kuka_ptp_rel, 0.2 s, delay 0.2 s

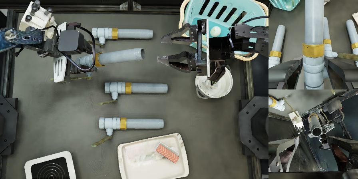R joints -44 -13 41 85 39 101, 191 -85 239, 0 92 -39, -90 17 41, 59. L joints 40 -7 38 -57 36 85, 186 102 147, -2 -73 -69, -100 1 2, 37. Camera 15 -5 734, 15 -2 -99, 1 -100 2

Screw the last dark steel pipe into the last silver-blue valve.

R: GRIP(59.0)
L: PTP_REL {A1 -0.04, A2 -0.01, A3 -0.25, A4 0.30, A5 0.11, A6 -0.38}
L: GRIP(0.0)
